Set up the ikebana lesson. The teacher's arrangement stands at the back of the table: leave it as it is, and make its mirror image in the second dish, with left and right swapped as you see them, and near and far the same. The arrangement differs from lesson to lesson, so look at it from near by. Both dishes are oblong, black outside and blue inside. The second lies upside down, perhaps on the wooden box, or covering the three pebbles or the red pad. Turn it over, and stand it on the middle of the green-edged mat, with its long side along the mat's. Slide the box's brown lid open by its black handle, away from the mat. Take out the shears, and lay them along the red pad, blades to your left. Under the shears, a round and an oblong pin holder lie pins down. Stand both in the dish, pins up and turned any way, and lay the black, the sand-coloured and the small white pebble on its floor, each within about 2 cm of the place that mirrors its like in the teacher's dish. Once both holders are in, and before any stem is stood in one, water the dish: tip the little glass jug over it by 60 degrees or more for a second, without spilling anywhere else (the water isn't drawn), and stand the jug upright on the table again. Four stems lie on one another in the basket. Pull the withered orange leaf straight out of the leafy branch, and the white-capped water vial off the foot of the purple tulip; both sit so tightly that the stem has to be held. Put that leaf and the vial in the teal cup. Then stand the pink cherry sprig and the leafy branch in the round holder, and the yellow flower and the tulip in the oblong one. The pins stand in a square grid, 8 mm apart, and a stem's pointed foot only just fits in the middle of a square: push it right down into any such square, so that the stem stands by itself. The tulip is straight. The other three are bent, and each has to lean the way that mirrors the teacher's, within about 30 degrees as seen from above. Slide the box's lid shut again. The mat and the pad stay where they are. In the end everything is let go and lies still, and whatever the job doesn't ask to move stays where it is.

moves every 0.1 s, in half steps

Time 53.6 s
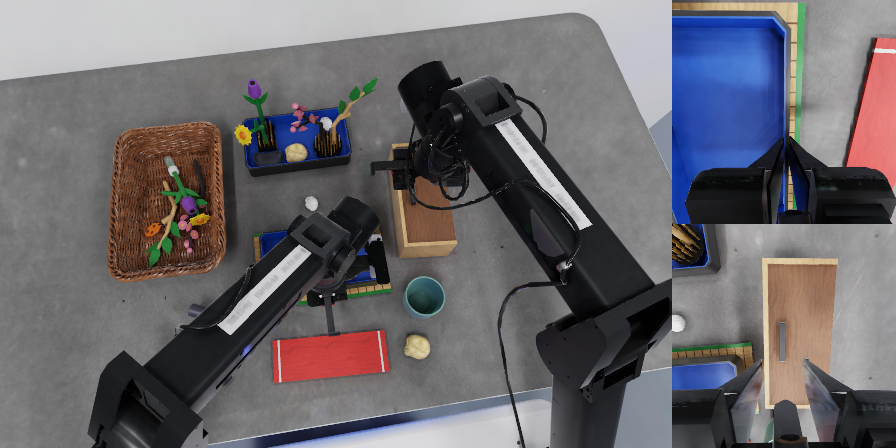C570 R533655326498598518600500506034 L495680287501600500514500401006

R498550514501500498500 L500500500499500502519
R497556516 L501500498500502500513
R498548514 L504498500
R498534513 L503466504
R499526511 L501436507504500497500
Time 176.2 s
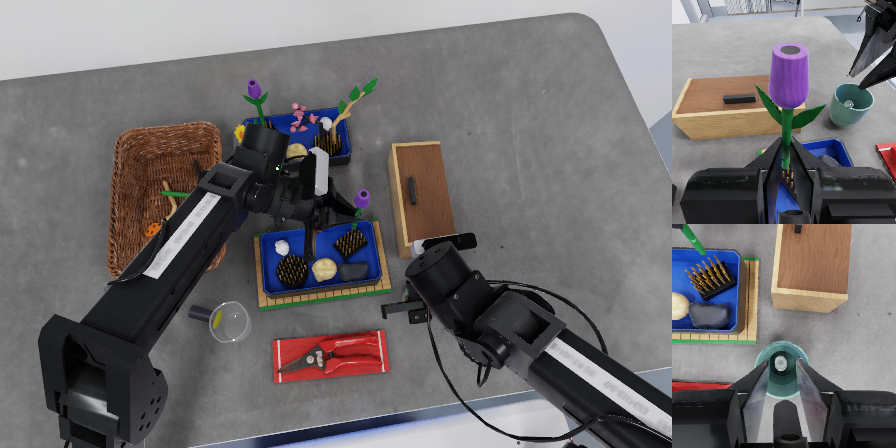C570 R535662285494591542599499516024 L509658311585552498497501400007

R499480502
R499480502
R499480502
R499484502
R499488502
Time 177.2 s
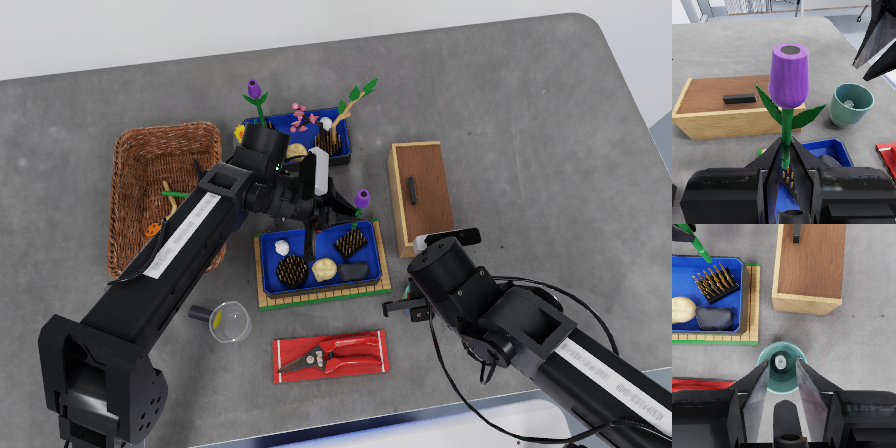C570 R535658285494591542599499516024 L509658311585552498497501400007

hold
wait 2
L503504499502500496493
L503510499502500492493
L503510499503500490493
L502506501502500492493
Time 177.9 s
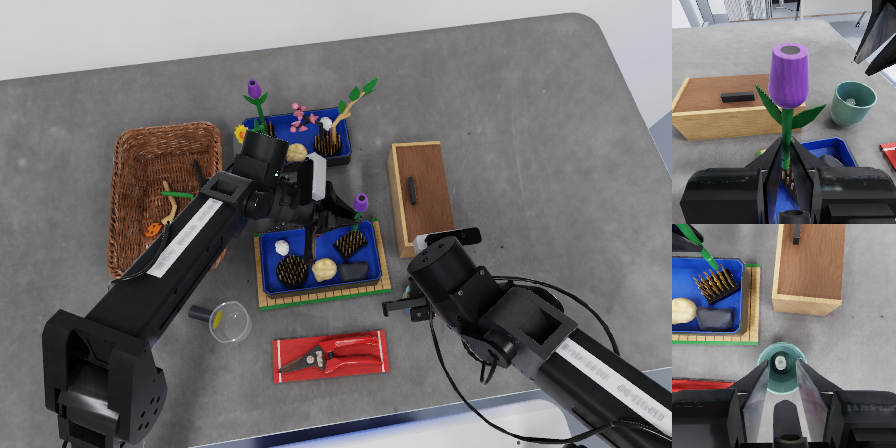C570 R535658285494591542599499516024 L510661311588548498497502400007

L502506501
L503506499
L501512498
L501516498
L501516498
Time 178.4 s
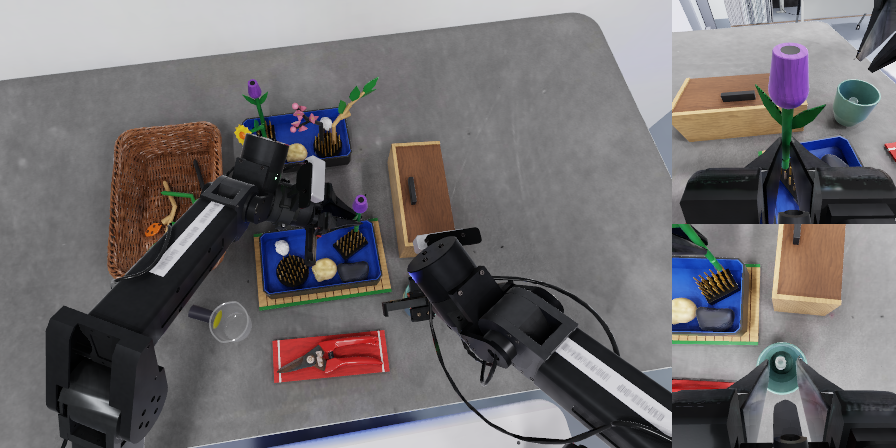C570 R535658285494591542599499516024 L510662311588547499497503400007

L501516498
L501518498
L501518498
L501516498
L501516498
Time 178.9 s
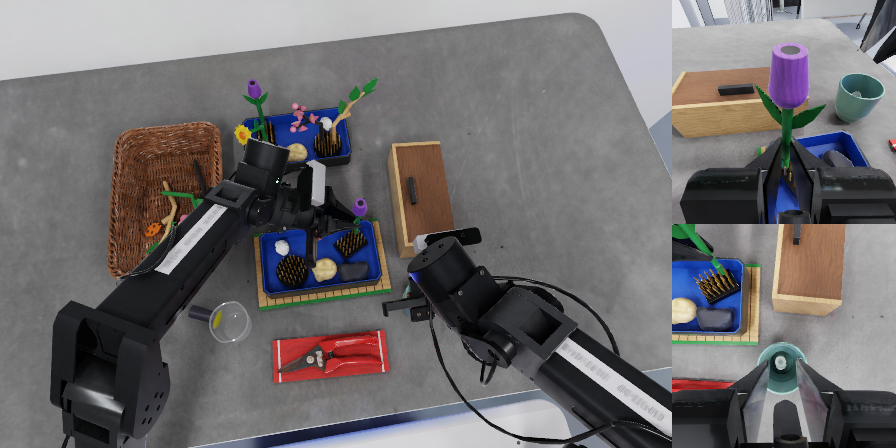C570 R535658285494591542599499516024 L510666311588547499497503400007

L499516497
L499512497
L501506498
L501506498
L501506498
L501506498
L501506498
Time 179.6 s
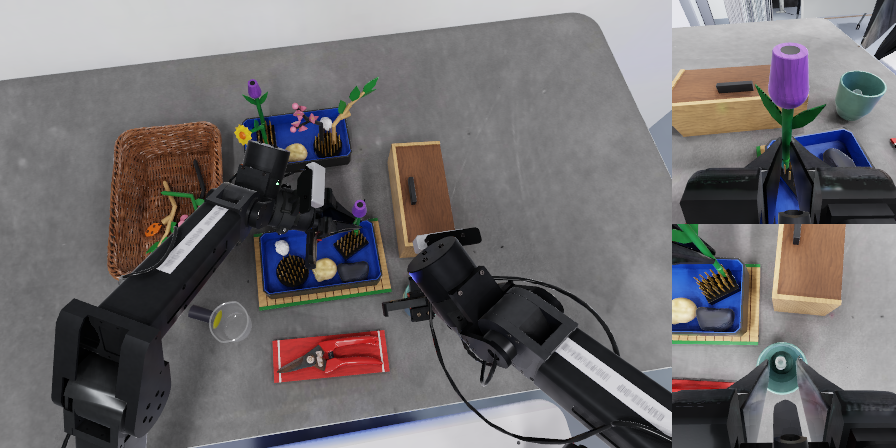C570 R535658285494591542599499516024 L510667311589546499497503400007

L501506498
L498506499
L498506499
L498504499
L498504499
L498504499
L498504499
L498504499
L498504499
L498504499
hold
L500502500499500502514
L500502500499500502513
L500500500500500500510
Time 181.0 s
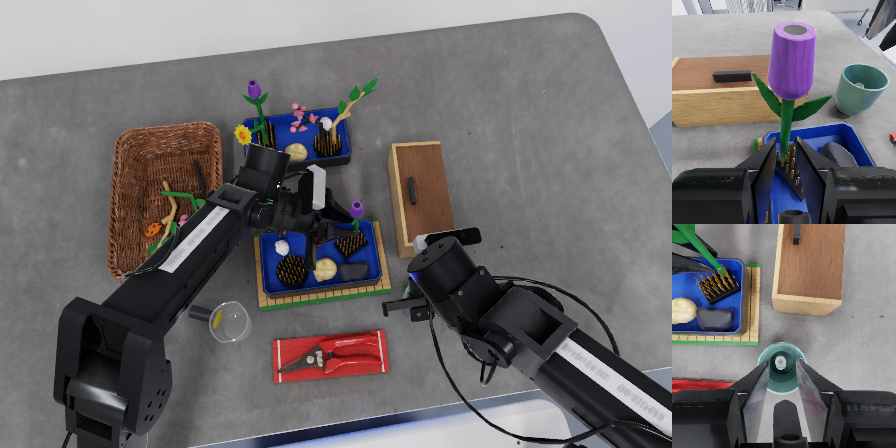C570 R535658285494591542599499516024 L509669311587549499498500400018

L504486502504502495500
L505484503504502495500
L504484502503502495500
L504488502
L502492501
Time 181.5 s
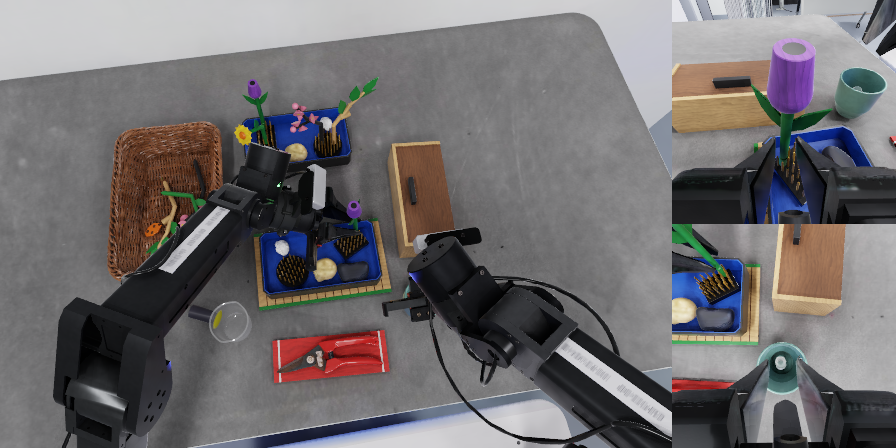C570 R535658285494591542599499516024 L510668311588548498497502400019

L499496502
L475484501
L450472502
L429472505503498508500
L425480504503498517500
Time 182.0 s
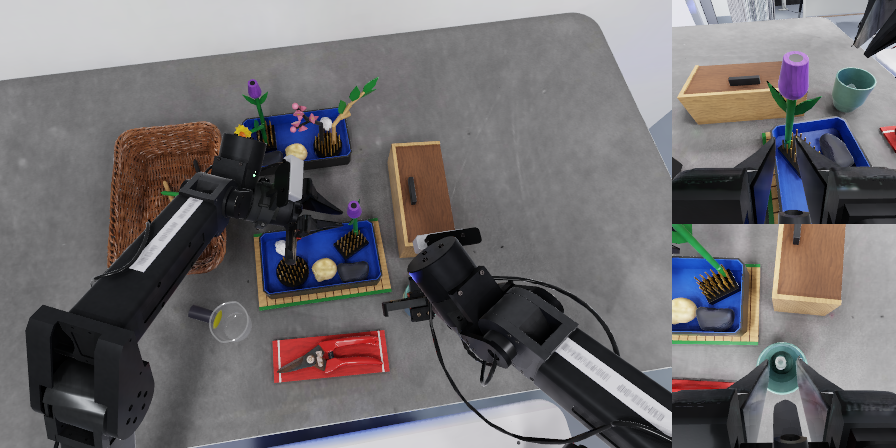C570 R535658285494591542599499516024 L501662312587549500498503400019

L427498505506498529500
L428508507506498538500
L424514510508496544500
L422516509508496544500
L421516508508496544500
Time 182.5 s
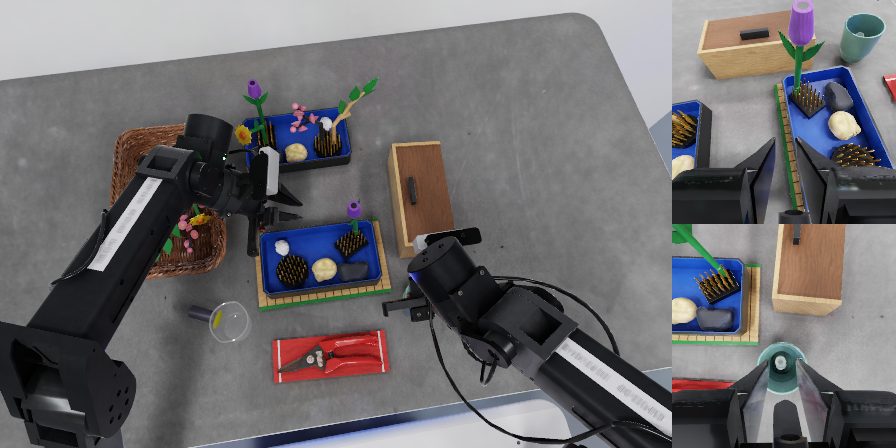C570 R535658285494591542599499516024 L484662316570571507499510401019

L421512511508496544500
L421510511508496544500
L420510510506496543500
L420510510507494541500
L420510510509494542500
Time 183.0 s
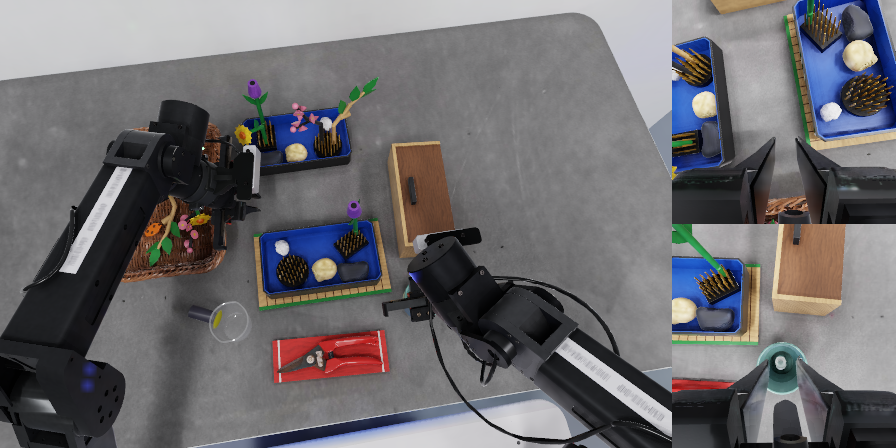C570 R535658285494591542599499516024 L466663319543589515498518402019

L421510511508496544500
L421508511508496544500
L420508510506496543500
L417508511508494544500
L446506505504496529500
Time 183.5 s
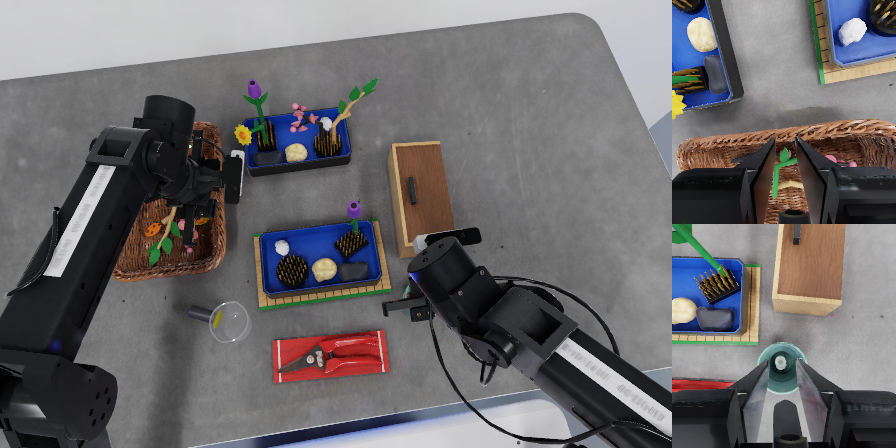C570 R535658285494591542599499516024 L449664323512597523494524403019

L453504506504498524500
L453504506506498525500
L447504508505496527500
L466504506503498517500
L473504505502498514500
